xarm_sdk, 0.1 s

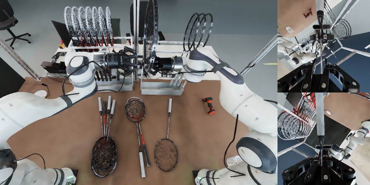R 537 -17 644, -6 100 0, -83 -5 -56, 8. L 481 -19 720, 6 -100 -1, 82 5 57, 35. Camera 6 8 1116, 58 -2 -81, 1 -100 3
right.set_servo_cartesian([536.5, -16.9, 644.3, -89.9, 55.9, 3.5])
right.set_gripper_position(78)
left.set_servo_cartesian([480.6, -18.8, 719.9, 90.6, 55.6, 4.1])
left.set_gripper_position(338)

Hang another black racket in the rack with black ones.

right.set_servo_cartesian([535.8, -17.6, 643.8, -90.1, 55.7, 3.3])
right.set_gripper_position(0)
left.set_servo_cartesian([484.8, -24.2, 720.6, 90.2, 56.0, 3.4])
left.set_gripper_position(0)
